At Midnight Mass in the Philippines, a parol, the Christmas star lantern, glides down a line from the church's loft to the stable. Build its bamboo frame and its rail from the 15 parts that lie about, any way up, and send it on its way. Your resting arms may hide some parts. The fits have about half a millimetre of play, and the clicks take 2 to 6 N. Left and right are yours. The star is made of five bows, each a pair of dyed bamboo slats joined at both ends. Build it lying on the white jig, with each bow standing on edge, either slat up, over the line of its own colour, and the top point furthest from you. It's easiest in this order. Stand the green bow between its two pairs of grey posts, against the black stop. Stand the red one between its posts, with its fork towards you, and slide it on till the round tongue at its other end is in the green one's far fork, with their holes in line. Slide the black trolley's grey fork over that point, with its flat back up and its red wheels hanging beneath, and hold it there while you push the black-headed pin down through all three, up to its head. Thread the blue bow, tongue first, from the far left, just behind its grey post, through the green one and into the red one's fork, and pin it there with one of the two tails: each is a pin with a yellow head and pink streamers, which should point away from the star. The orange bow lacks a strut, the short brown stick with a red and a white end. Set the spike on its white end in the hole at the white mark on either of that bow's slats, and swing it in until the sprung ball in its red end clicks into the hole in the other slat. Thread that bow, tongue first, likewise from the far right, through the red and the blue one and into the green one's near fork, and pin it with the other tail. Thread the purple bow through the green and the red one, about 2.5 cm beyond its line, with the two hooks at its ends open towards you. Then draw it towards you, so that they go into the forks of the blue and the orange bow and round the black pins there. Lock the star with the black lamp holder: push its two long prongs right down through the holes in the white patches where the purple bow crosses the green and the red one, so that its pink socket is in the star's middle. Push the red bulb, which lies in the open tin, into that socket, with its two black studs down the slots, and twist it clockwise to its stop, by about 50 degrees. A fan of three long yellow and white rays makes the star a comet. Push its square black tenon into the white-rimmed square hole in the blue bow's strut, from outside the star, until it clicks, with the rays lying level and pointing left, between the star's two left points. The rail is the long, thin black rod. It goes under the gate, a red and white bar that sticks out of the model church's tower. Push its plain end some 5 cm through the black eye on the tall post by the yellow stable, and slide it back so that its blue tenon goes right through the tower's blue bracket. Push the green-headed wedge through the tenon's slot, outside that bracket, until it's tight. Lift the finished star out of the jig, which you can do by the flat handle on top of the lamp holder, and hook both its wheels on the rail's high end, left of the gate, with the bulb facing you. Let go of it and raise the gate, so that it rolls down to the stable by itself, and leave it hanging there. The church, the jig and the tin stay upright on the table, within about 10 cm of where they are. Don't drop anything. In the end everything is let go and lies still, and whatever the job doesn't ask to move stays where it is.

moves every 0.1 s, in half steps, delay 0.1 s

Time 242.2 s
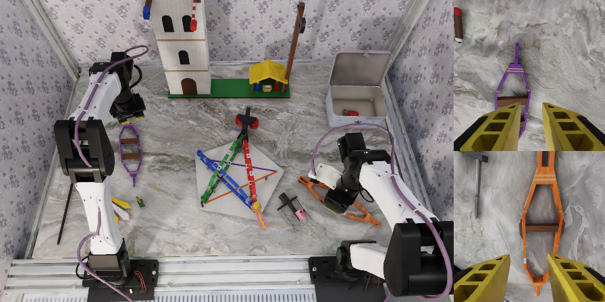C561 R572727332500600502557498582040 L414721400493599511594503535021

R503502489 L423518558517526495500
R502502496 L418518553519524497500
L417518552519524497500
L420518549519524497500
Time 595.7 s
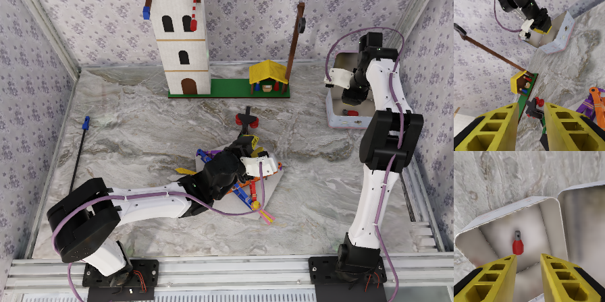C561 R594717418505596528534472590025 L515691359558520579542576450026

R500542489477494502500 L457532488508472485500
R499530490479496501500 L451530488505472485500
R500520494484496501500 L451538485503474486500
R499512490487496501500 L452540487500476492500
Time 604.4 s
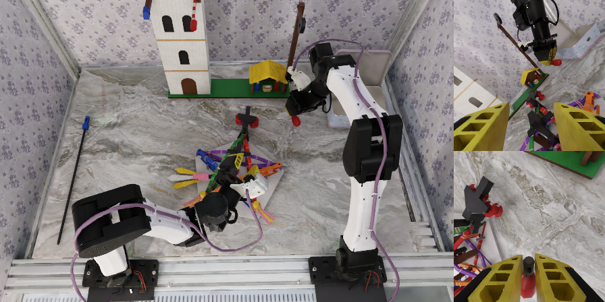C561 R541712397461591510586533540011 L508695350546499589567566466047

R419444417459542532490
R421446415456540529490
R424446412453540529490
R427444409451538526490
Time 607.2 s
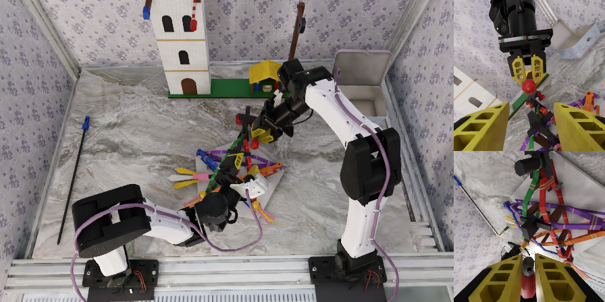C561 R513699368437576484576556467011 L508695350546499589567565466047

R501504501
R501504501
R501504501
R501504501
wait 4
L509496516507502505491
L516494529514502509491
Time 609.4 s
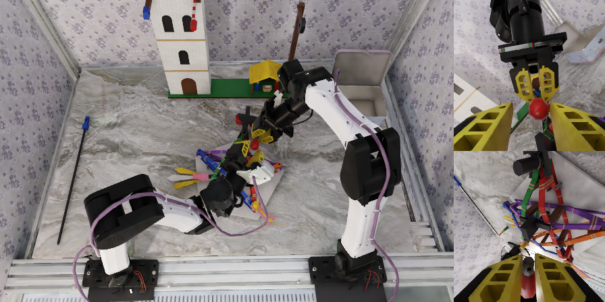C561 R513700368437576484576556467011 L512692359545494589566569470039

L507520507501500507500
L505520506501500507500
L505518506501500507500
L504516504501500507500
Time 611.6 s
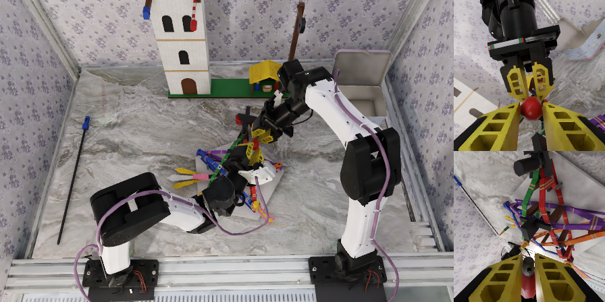C561 R513700368436576484576556467012 L512695360546496589564571471023

R507492502500500500511
R513486502
R534460507
R552432515
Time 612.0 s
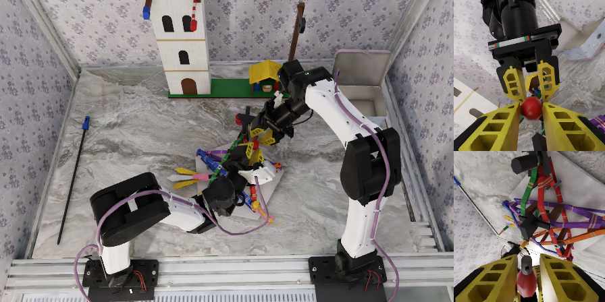C561 R514699367437576482576555466023 L512694360546495589564571471023

R546438518
R529468508
R509502492492496500500
R503506494493496498500
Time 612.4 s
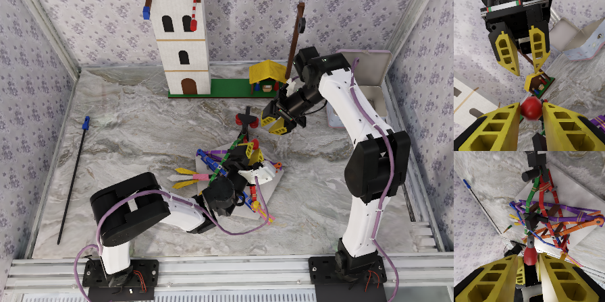C561 R520690370436576486575557467023 L512694360546495589564571471023

R500506500
R497506503
R497506506
R498502504
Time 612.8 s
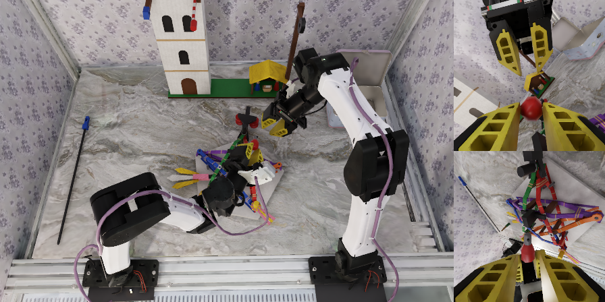C561 R520691370437576483576556467023 L512695360546496589564571471023

R498498504
hold
hold
hold
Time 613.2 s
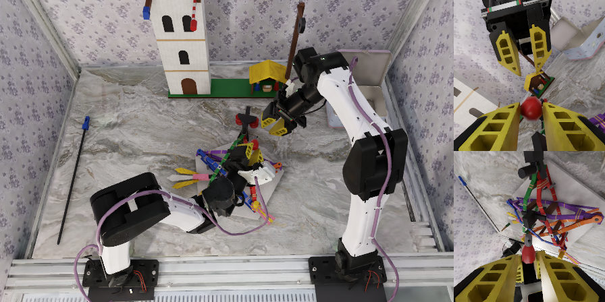C561 R520691370437576483576556467023 L512695360546496589564571471023

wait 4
R511488476509494510500
R523476454518486519500
R522490458529482528500
R515490486544482539500
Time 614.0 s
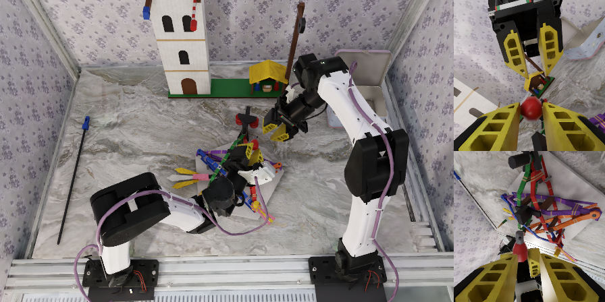C561 R523694364436574479576558470023 L512695360546496589564571471023

R507504507553484543500
R501518518558484545500
R501522518560484545500
R502514520566484545500
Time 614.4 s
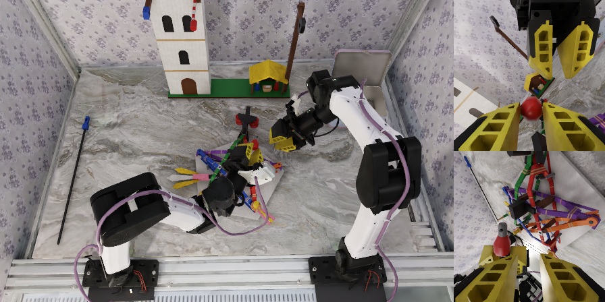C561 R525701362425565484567573483023 L512695360546496589564571471023

R504508513570484544500
R505504509572486543500
R506502500572486543500 L520498506485500495490
R507500496573488541500 L538500514469502490490
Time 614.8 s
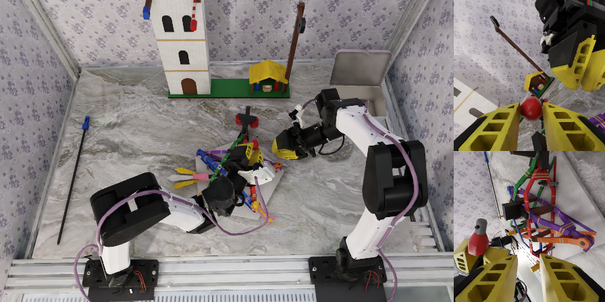C561 R527708360416554492554584503023 L512695360546496589564571470023

R509500489573488538500 L550496519457500485490
R511498482575490537500 L554500518448498485490
R509494478576490536500 L542510510442496488490
R510492472576490536500 L531522504438494492490
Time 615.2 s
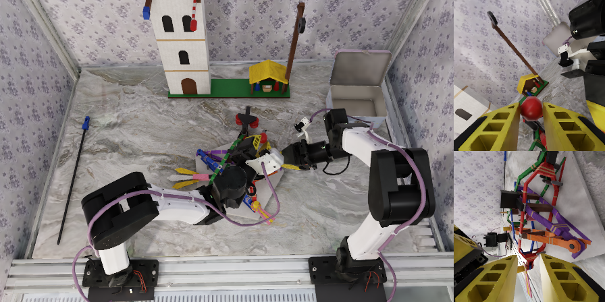C561 R530715354409542500541588524023 L519689364546506589571557459023

R506482486564492528500 L516522496437490493490
R501472501550494519500 L505516490437486493490
R500466511539496513500 L495520486438482495490
R498468507529498511500 L489528483439480496490
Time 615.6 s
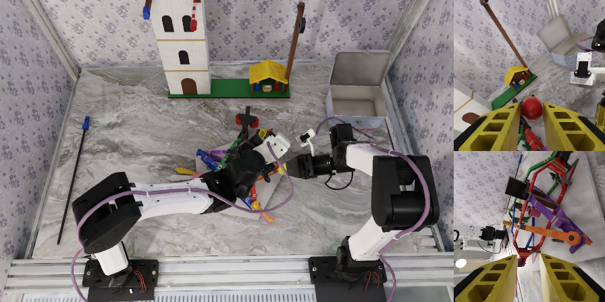C561 R531716352406535504533586539023 L522687365543526587577540450023

R498470504524498511500 L491544481439476499490
R500472503522498509500 L491554481439476499490
R500478503517500506500 L490562480442472502490
R501488501510500505500 L487578480442470505490
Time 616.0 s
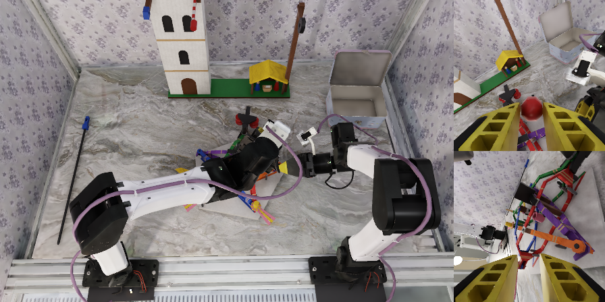C561 R530713352405531506530583547023 L522685364538543582584521450023

L480592478442466510490
L471590475444462513490
L463578472447458513490
L457568468450456513490
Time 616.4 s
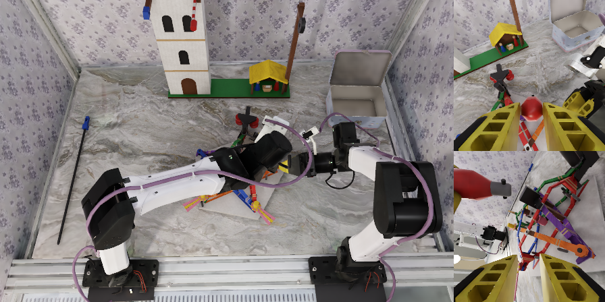C561 R530712352405530506529582549023 L521692362527561574591509459023

L449562465454454515490
L441558462457452518490
L435554459459450521490
L431548457461448522490
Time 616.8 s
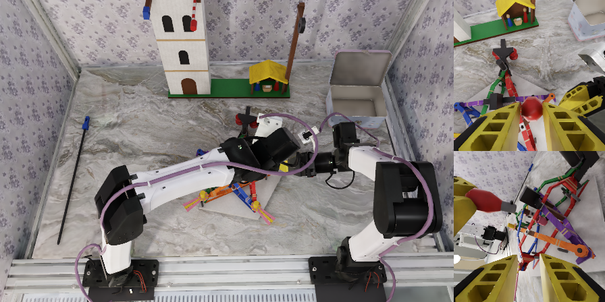C561 R530712352405530506529582549023 L517695359514574565597501477023

L425544457465446524490
L421540458468444527490
L422542466471442524490
L425542471474442522490
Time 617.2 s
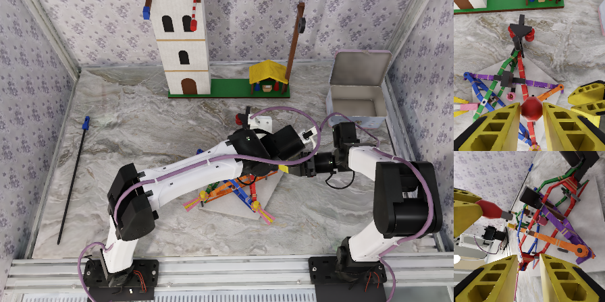C561 R530712352405530506529582549023 L512696355500583556600500500023

L430546480478442517490
L433548489481442518490
L439550499484440515490
L446552503487440512490
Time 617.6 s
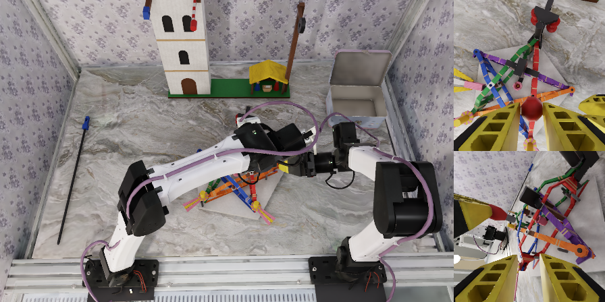C561 R531712352405530506529582549023 L508700355489587548597498526023

L449552501488444511490
L452550498490452512490
L455544495491458514490
L461536493491470517490
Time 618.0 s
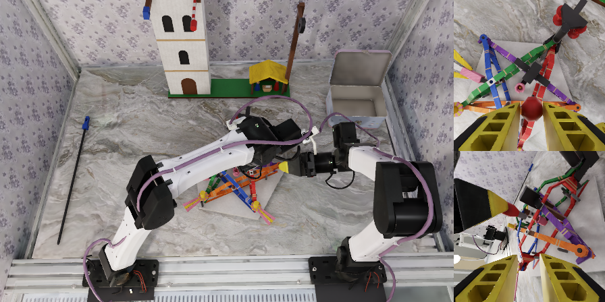C561 R531712352405530507529582549023 L505705358483589542588494547023

L464534490491480519490
L465534486492486521490
L465536486491490522490
L465542486492492524490
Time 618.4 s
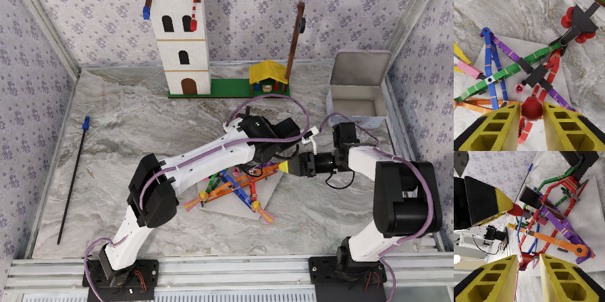C561 R531712352405530506529582549023 L505707358482590541584492553022

L465546486490494525490
L467544487492494524490
L471538489493496522490
L472534490492496521490
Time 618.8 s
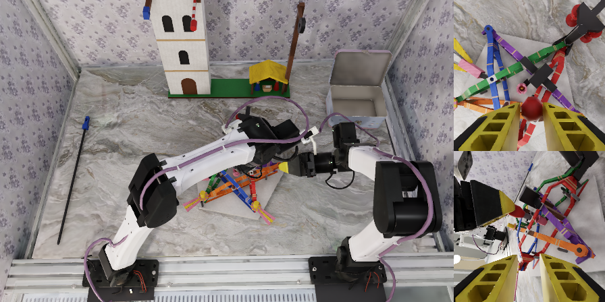C561 R531712352405530506529582549023 L504708357481590540584494554022

L472532490492496521490
L472530490492496521490
L471530492493496522490
L473526492495496521490
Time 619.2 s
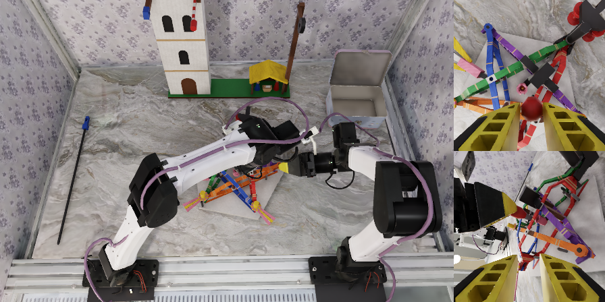C561 R531712352405530506529582549023 L504710357479590538584496555022

L473514492495498518490
L475500493498498513490
L480492496501500510490
L486492499501500507490
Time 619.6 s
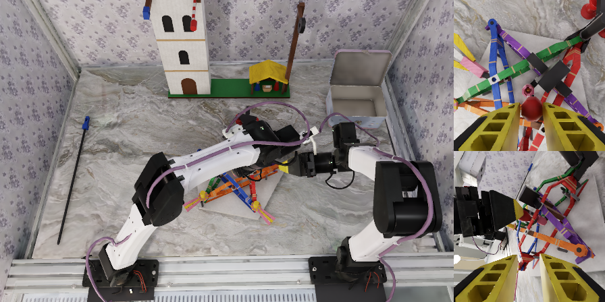C561 R531712353405530506529582549023 L502713356474590536583502556022

L492494500
L497494500
L500496500
L503496500
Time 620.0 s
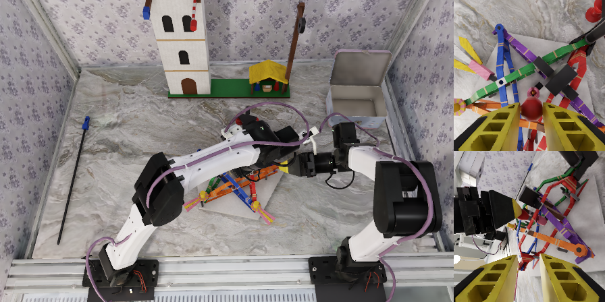C561 R531712353405530506529582549023 L500713356471589536583504556022

L504496502
L503496500
L503496500
L503496500
L503496500
L503496500
L503496500
L501500504
L500502506503500500490
L500504508504502502490
L498506510506502503490
L498510510
L500514508
